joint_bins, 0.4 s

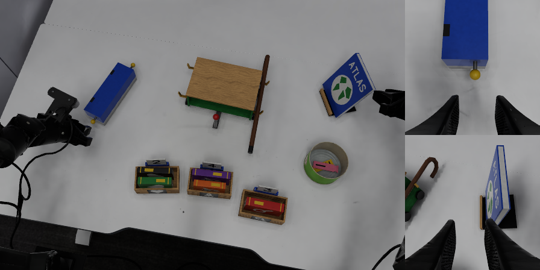R joints -24 113 -94 53 59 -65, 500 -365 217, 61 48 -63, 41 -87 -26, 23. L joints 16 92 -42 -44 24 71, 344 341 86, 49 -15 -86, -28 -96 0, 32. Camera 30 -37 944, 38 7 -92, 19 -98 0

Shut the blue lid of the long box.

128 128 128 128 128 128 58 137 85 147 133 145 127 83
